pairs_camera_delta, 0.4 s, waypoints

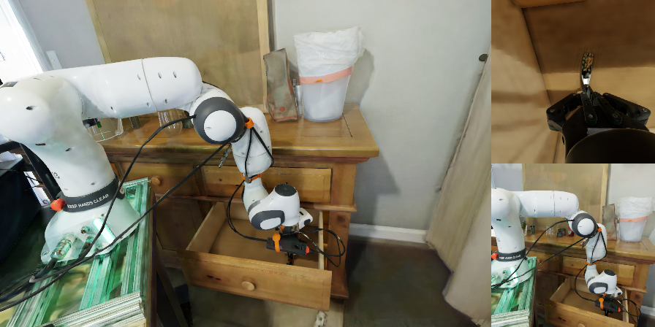R 182 367 962, 15 82 55, -94 -6 35, 9. Camera 354, -11 -87 -47

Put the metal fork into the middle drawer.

position x=-3 y=+9 z=+5 rotation rx=-1.0 ry=+0.0 rz=+0.9 grip=-9
